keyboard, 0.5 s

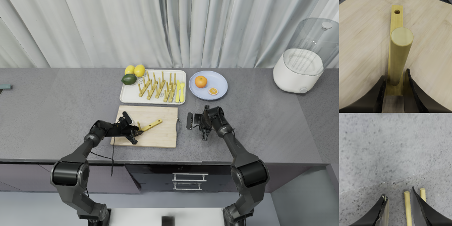R 139 877 512, -6 94 35, 11 -34 93, 24. L -173 908 502, 59 71 37, 52 1 -85, 18. Camera 942, -2 83 56, 100 3 0

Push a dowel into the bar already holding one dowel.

R> d38 f7 w30 k7 l1 x1 L> x18
